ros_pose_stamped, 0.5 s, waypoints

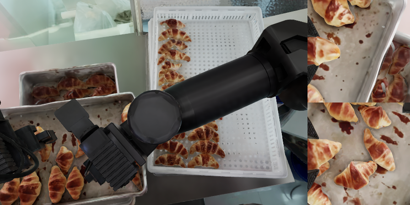R 233 144 329, 5 17 -98, 60 -79 -10, 44. L 306 316 334, 25 12 -96, 42 -91 0, 37. Camera 165 36 921, 36 -3 -93, -10 -100 0
right_pose: {position: {x: 0.2331, y: 0.1438, z: 0.3294}, orientation: {x: -0.945, y: -0.315, z: -0.052, w: 0.071}}
right_gripper: {position: 0.0441}
left_pose: {position: {x: 0.3055, y: 0.3160, z: 0.3336}, orientation: {x: -0.967, y: -0.212, z: -0.136, w: 0.030}}
left_gripper: {position: 0.0369}

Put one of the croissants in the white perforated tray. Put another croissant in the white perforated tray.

right_pose: {position: {x: 0.2356, y: 0.1452, z: 0.3335}, orientation: {x: -0.945, y: -0.315, z: -0.057, w: 0.073}}
right_gripper: {position: 0.0420}
left_pose: {position: {x: 0.3072, y: 0.3143, z: 0.3343}, orientation: {x: -0.967, y: -0.211, z: -0.138, w: 0.028}}
left_gripper: {position: 0.0345}
